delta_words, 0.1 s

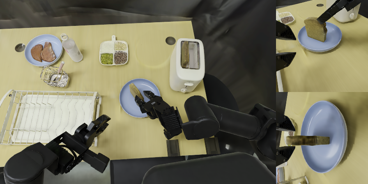R 12 722 233, -38 71 60, -84 1 -54, 35. L -132 688 115, 39 74 54, -37 67 -65, 29. Camera 844, 0 94 33, 100 0 0

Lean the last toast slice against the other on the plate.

R right 25 up 42 near 14 cw 5 tipleft 1 open 1 L right 0 tipaway 0 open 1
